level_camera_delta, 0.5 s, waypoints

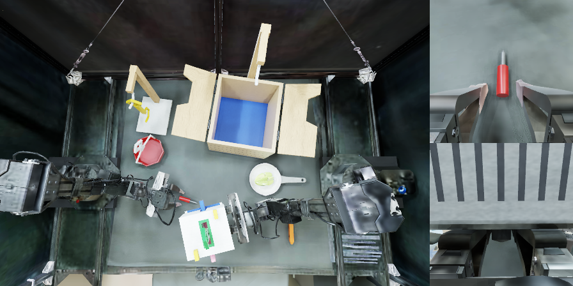R -31 732 -131, -96 -16 -24, -24 1 97, 22. L -143 861 -56, 75 62 -21, -27 0 -96, 33. Camera 881, -2 98 17, 100 2 0

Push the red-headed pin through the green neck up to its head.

R500500500500500500478 L509506498500500499499
